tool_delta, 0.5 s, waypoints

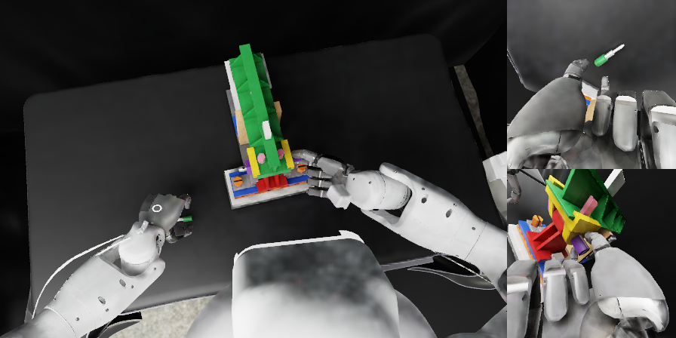R 92 935 249, -95 2 31, -1 -100 5, 31, tips -45 -76 196, -41 -115 196, -23 -78 94, -2 -80 88, 17 -86 79. L -170 1063 129, 15 99 2, -10 -1 99, 40, tips -56 71 191, -53 122 192, -27 82 91, -7 83 86, 12 89 76. Camera 1101, 0 97 23, 100 0 0

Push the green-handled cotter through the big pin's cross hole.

R500500500500500500502t500499500i500501500m500500500r500500500 L501500505500500500486t503507498i502494499
